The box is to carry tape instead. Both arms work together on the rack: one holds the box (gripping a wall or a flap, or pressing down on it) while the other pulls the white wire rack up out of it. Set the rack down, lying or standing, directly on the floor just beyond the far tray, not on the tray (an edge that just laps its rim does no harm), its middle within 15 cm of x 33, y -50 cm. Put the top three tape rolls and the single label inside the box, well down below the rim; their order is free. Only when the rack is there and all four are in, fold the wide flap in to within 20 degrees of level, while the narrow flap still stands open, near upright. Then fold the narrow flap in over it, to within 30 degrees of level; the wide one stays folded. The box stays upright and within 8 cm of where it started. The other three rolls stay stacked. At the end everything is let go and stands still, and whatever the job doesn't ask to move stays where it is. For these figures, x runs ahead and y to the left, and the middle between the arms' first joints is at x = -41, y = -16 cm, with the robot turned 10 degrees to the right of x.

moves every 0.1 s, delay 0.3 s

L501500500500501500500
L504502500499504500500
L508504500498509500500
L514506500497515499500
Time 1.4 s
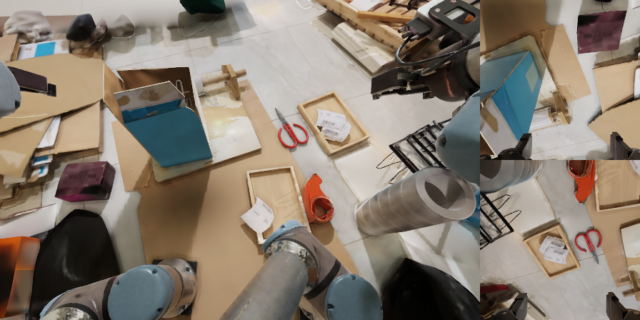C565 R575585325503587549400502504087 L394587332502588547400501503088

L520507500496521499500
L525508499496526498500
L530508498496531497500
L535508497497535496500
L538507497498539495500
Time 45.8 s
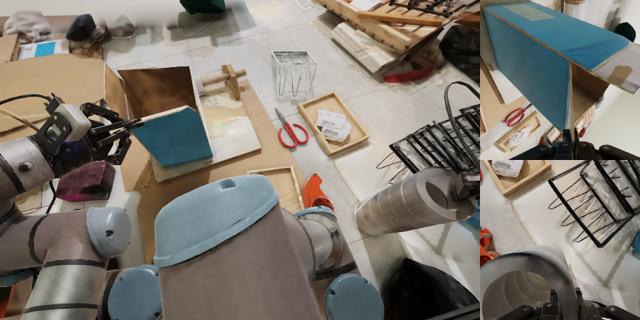C565 R618619284500600500599500486020 L445599321552548571474430567003

R500491500
R500495500
R500497501
R500498501
hold
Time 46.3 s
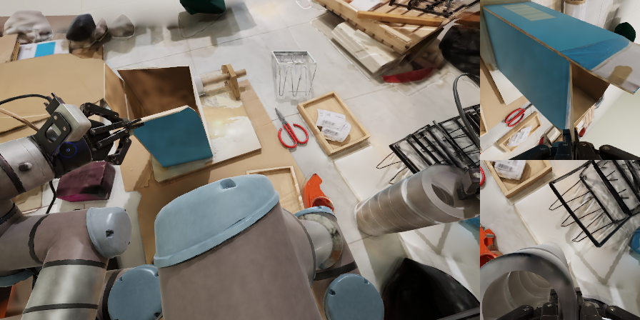C565 R618615283500600500599500486020 L445599321552548571474430567003

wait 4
R500499502500499500490
R500497508501495500490
R498493518501489500490
R496489530501482500490
R492484544501474500490
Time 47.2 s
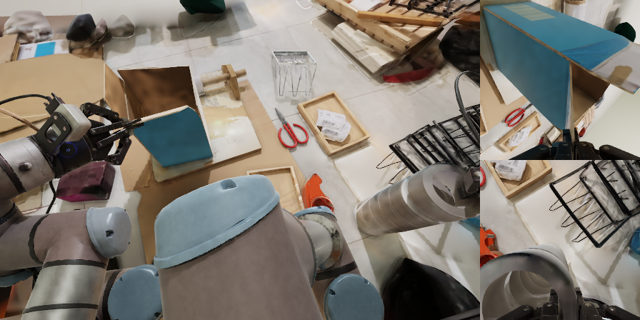C565 R618614284500600500599500486020 L445599321552548571474430567003

R487480558501466499490
R480476572501458499490
R470473585502451499490
R458472597502445499490
R444471606503440499490
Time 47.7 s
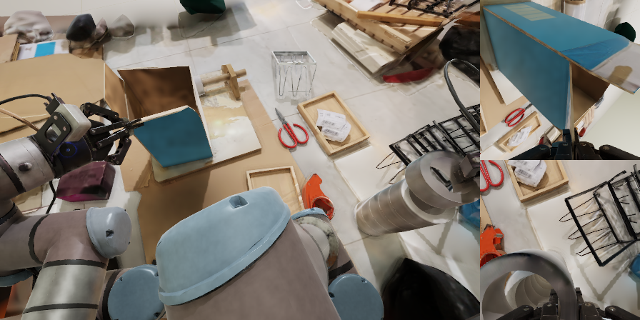C565 R616610294501600501600499507020 L445599321552548571474430567003

R428471613503436499490
R439478588502450499490
R425479590502447499490
R408480591503444499490
R423485572502455499490
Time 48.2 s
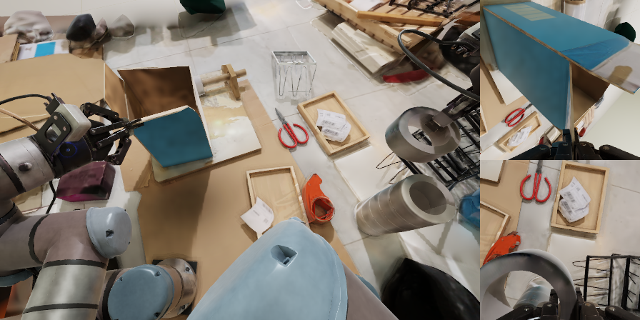C565 R603602323501600503580498560020 L445599321552548571474430567003

R402485577503449499490
R382486577503445499490
R401489560503455499490
R379489560503449499490
R408493541502463499490
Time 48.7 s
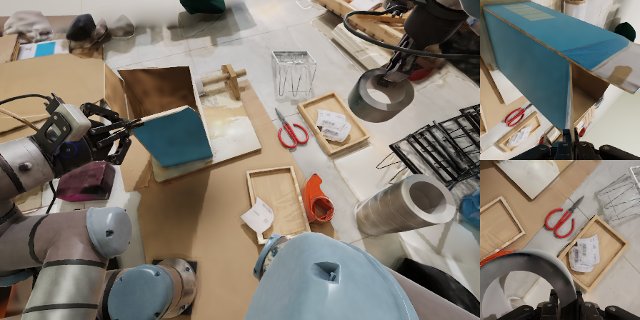C565 R575596350499600506533495594020 L445599321552548571474430567003

R384493541503455499490
R360494537503449500490
R383495528503458500490
R362496522503453500490
R398498513502466500490
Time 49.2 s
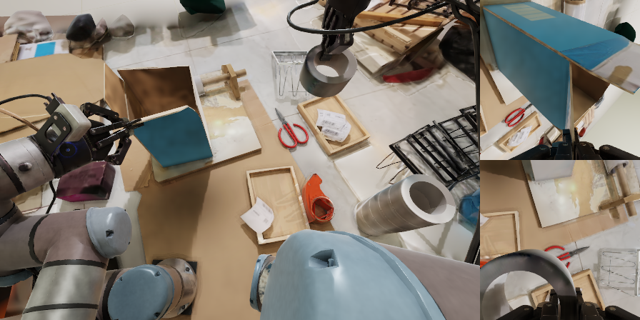C565 R545593364497600507491492599020 L445599321552548571474430567003

R378499506502460500490
R361500497503456500490
R386500495502464500490
R373501486503460500490
R370503477503460500490
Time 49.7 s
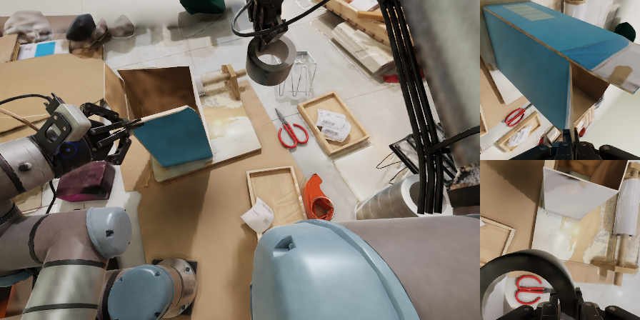C565 R508592370493599508449490585020 L445599321552548571474430567003

R398503479502468500490
R395503472502468501490
R400504468502469501490
R403504465502470501490
R415504466502474501490
